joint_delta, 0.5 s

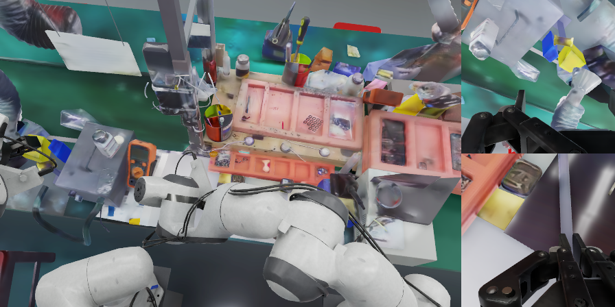R joints 64 47 4 -89 -31 104 -38, 325 129 21, 24 -58 -78, -88 -47 8, 10. L joints 25 -64 16 -154 15 118 -3, 244 600 424, 38 26 -89, -57 82 0, 87. Camera -12 38 1136, 42 6 -90, 15 -99 0

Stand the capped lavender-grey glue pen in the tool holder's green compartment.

R452365524387524547483490 L500500500500500500500501
